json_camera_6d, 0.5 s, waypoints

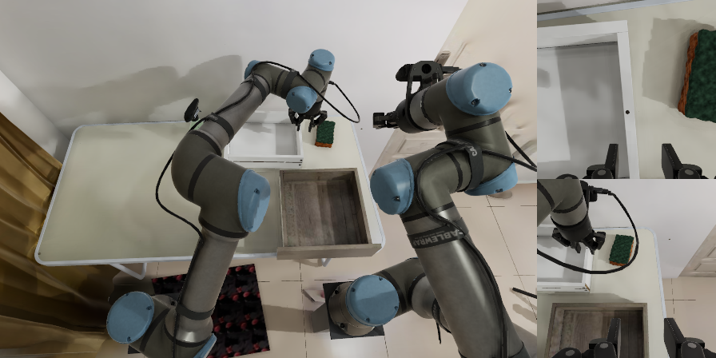R 293 -135 743, -4 -3 100, 100 -3 4, 39. L 133 -191 1134, -5 47 88, 100 7 2, 39. Camera 1028, -1 -48 -88
{"right": {"position": [0.293, -0.135, 0.743], "rotation": [-0.030, -0.999, -0.032, 0.999, -0.031, 0.038], "gripper": 0.039}, "left": {"position": [0.133, -0.191, 1.134], "rotation": [0.055, -0.879, 0.474, 0.997, 0.074, 0.022], "gripper": 0.039}}

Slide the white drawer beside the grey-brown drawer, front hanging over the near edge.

{"right": {"position": [0.293, -0.135, 0.743], "rotation": [-0.029, -0.999, -0.032, 0.999, -0.030, 0.037], "gripper": 0.039}, "left": {"position": [0.129, -0.196, 1.139], "rotation": [-0.019, -0.879, 0.476, 0.998, 0.015, 0.067], "gripper": 0.040}}
